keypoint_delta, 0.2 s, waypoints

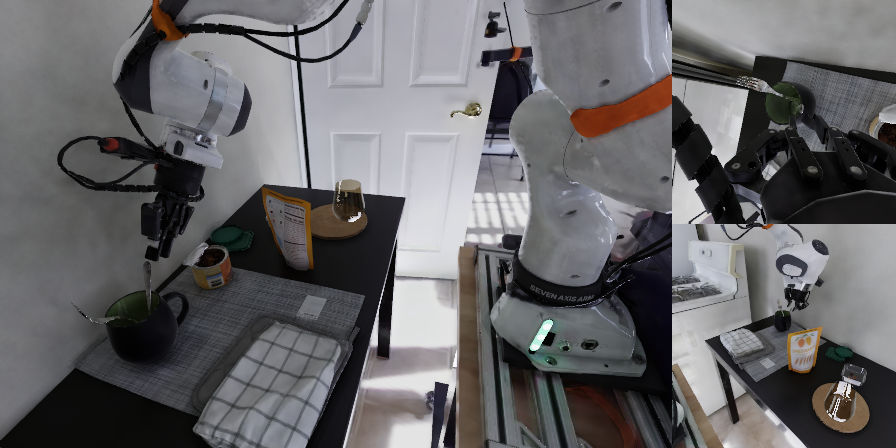R -331 361 495, -33 82 -46, 1 49 87, 32. Camera 534, -2 54 84, 100 4 0

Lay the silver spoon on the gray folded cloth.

R486523488495497502495494493
